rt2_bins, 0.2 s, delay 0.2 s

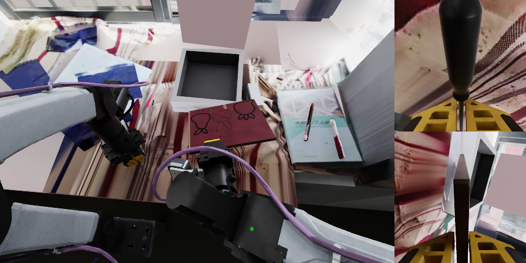R 209 -11 140, 86 14 -49, 46 20 87, 8. L 195 202 33, -20 -16 -97, 64 -77 0, 3. Camera 54 -5 571, 41 7 -91, 8 -100 -4

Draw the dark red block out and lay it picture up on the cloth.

0 122 131 125 128 133 127 255 128 128 124 128 128 128 255
